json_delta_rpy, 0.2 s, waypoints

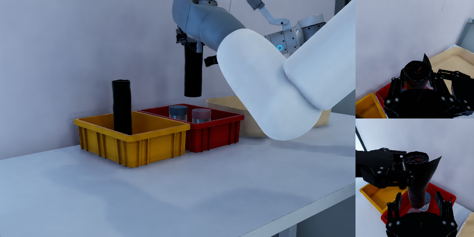R 631 31 213, 73 63 -27, 65 -76 -1, 72. L 661 62 263, 76 -61 -22, -63 -78 0, 47. Camera -151 797 290, 75 -63 -20, -64 -77 0

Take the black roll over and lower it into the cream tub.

{"right": {"position": {"x": 13.7, "y": 12.2, "z": 1.0}, "rotation": {"roll": -0.1, "pitch": -0.4, "yaw": -0.3}}, "left": {"position": {"x": -0.1, "y": 0.0, "z": -0.2}, "grip": 0.03}}
